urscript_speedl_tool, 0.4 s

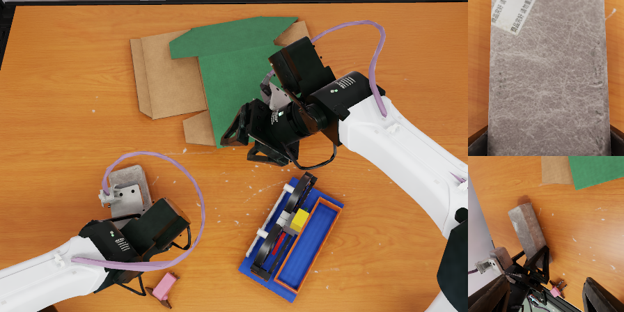R -4 694 314, -67 74 0, 73 66 -17, 56. L -193 834 211, -15 88 46, 96 0 29, 65. Camera 850, -2 92 40, 100 2 0

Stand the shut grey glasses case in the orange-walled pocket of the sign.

speedl(in_tool([0.000, 0.000, 0.000, 0.00, 0.00, 0.00]), a=5) # right
rq_move(100) # right
speedl(in_tool([0.037, 0.011, -0.071, -0.11, -0.02, 0.01]), a=5) # left
rq_move(188) # left
